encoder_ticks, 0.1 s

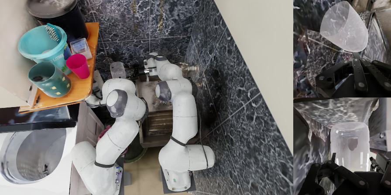R joints -3 62 13 -77 79 121 -135, 737 65 250, 18 93 -31, -98 19 0, 88. L joints 124 -60 -110 -126 -130 105 -14, 664 233 293, 67 -45 -59, -74 -30 -61, 1. Camera -83 -37 1313, 47 -3 -88, -9 -100 -1
2011,2752,2200,1176,2946,3422,515,88,3457,1362,801,617,565,3247,1888,1

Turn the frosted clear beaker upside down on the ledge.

2013,2758,2201,1183,2947,3422,516,88,3563,1285,767,781,596,3222,1869,0
